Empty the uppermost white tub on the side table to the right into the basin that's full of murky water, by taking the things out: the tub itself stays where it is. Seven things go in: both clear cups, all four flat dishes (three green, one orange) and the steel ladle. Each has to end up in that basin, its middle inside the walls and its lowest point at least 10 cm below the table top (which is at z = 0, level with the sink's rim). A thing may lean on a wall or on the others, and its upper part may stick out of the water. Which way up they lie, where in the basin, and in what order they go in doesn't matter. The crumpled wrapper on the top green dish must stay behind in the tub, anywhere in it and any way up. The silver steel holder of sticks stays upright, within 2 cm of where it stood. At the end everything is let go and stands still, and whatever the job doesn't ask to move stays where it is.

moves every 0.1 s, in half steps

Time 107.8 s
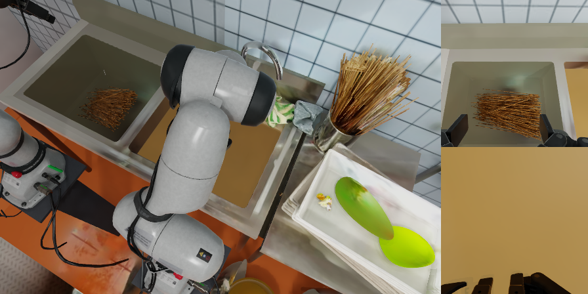C564 R484771362486597479440475424016e504603329 L374642427525588541587498451090e314598289

R479554508
R484544505
R488540504
R488536501
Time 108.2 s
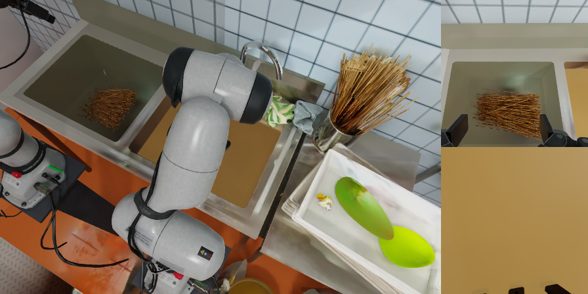C564 R483776362486597479440475424016e504607333 L374642427525588541587498451090e314598289

R488534501
R487530499
R486530501
R484530499
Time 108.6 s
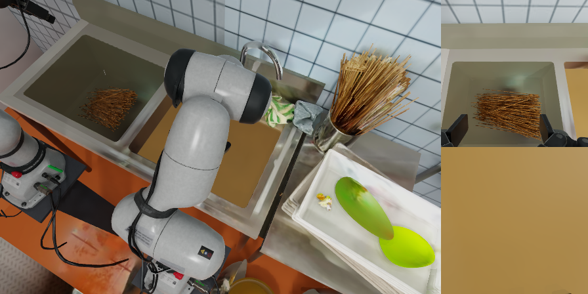C564 R484779363486597479440475424016e504610334 L374642427525588541587498451090e314598289

R484526499
R486520498
R486516498503498500522
R487512499503498500522
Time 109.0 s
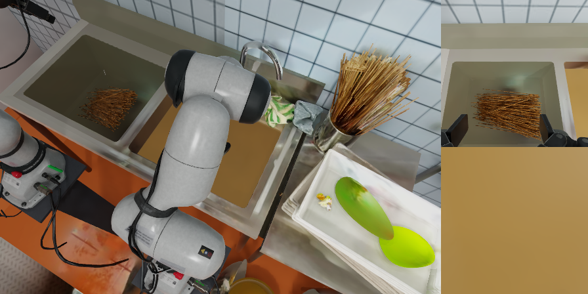C564 R484781363486597479439475425020e504611335 L374642427525588541587498451090e314598289

R486512498503496500522
R486512498503496500512
R488512497
R490510497
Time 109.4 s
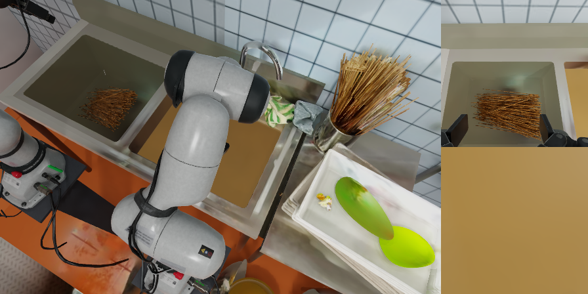C564 R482781363486597480440475424038e504612336 L374642427525588541587498451090e314598289

R496506498
hold
hold
R501496502
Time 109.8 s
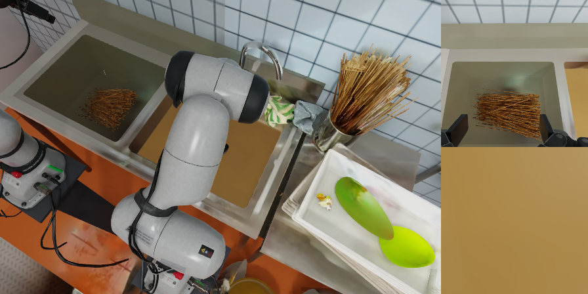C564 R482783362486597480441475423038e504613336 L374642427525588541587498451090e314598289

R501496502
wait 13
R506450505
R514402512500498500500
R526362506502482503505
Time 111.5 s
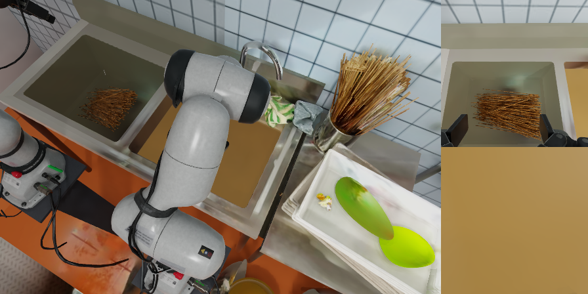C564 R482778365486597481441476423038e504609333 L374642427525588541587498451090e314598289

R539338492505466506505
R552332470507454510509
R557338453507448510505
R559348445507446510509
